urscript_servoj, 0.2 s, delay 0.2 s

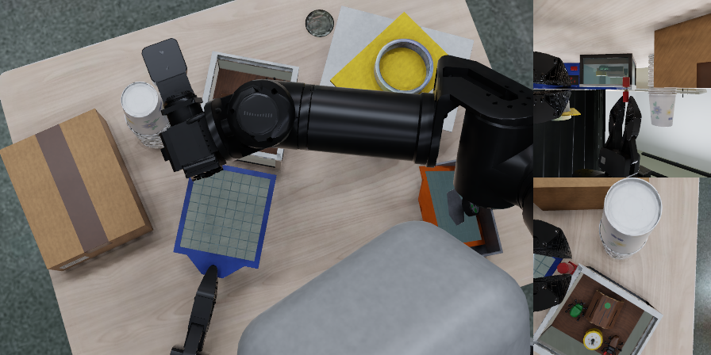R joints -52 -6 77 -74 -121 26 -75, 406 78 117, 18 2 -98, 5 -100 -1, 20. L joints 24 33 -44 -77 108 -11 -57, 220 115 87, 85 -53 0, 0 0 100, 3. Camera 157 50 1233, 15 -5 -99, -31 -95 0
servoj([-0.9026, -0.1132, 1.3483, -1.2898, -2.1062, 0.4567, -1.3157]) # right
rq_move(200) # right
servoj([0.4132, 0.5680, -0.7654, -1.3452, 1.8814, -0.1915, -0.9935]) # left
rq_move(247) # left

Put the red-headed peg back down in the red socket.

servoj([-0.9036, -0.1203, 1.3441, -1.3023, -2.1109, 0.4559, -1.3247]) # right
rq_move(255) # right
rq_move(255) # left
